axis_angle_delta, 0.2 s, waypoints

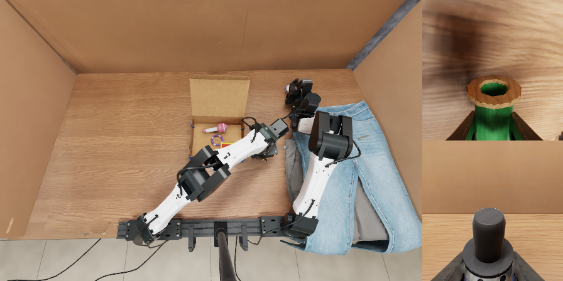R 609 -374 63, 99 -2 -17, -2 -100 0, 30. L 286 -196 26, 2 -26 -97, 11 -96 26, 25. Camera 43 25 826, 36 0 -93, -3 -100 -1

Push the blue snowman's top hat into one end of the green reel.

right position: 0.0 -0.1 0.4; rotation: 0.10 -0.12 -0.99 0.3; gripper: 1.9
left position: 0.0 0.1 0.3; gripper: 1.4
